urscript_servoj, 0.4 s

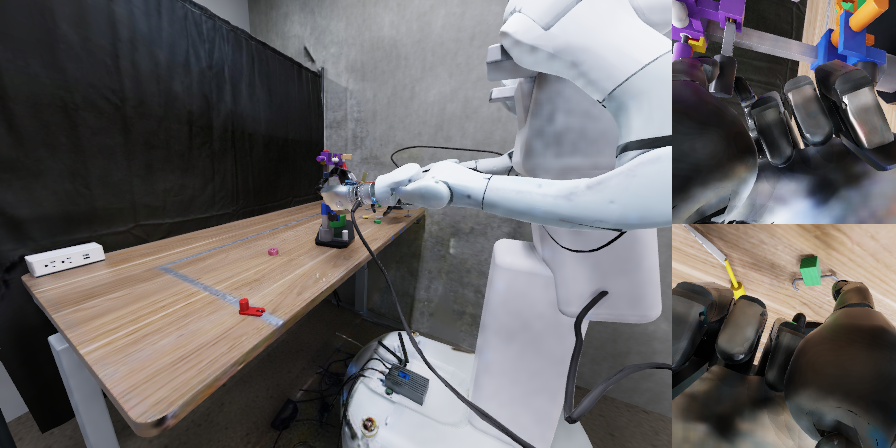R joints -92 -43 9 -123 -44 -4 19, 439 -260 55, 20 27 -94, -98 12 -17, 37, tips -25 -138 245, -23 -187 246, -5 -143 145, 21 -137 143, 37 -147 131. L joints 97 16 0 -137 -44 13 12, 444 151 248, 61 -69 39, 64 13 -76, 14, tips -40 155 227, -40 181 227, -20 155 132, 0 156 130, 15 166 116. Camera 20 779 294, 52 -82 -26, -84 -54 0
servoj([-1.6019, -0.7573, 0.1572, -2.1506, -0.7654, -0.0753, 0.3356]) # right
rq_move(154) # right
set_thumb([-0.025, -0.138, 0.245]) # right
set_index([-0.023, -0.187, 0.246]) # right
set_middle([-0.005, -0.143, 0.145]) # right
set_ring([0.021, -0.137, 0.143]) # right
set_little([0.037, -0.147, 0.131]) # right
servoj([1.6888, 0.2769, 0.0081, -2.3955, -0.7677, 0.2322, 0.2115]) # left
rq_move(217) # left
set_thumb([-0.040, 0.155, 0.227]) # left
set_index([-0.040, 0.181, 0.227]) # left
set_middle([-0.020, 0.155, 0.132]) # left
set_ring([0.000, 0.156, 0.130]) # left
set_little([0.015, 0.166, 0.116]) # left

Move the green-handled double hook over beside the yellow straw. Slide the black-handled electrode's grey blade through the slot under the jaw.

servoj([-1.6286, -0.5743, 0.1151, -2.2703, -0.8003, -0.3510, 0.3701]) # right
rq_move(159) # right
set_middle([-0.005, -0.142, 0.145]) # right
set_ring([0.021, -0.138, 0.143]) # right
rq_move(255) # left
set_thumb([-0.040, 0.154, 0.227]) # left
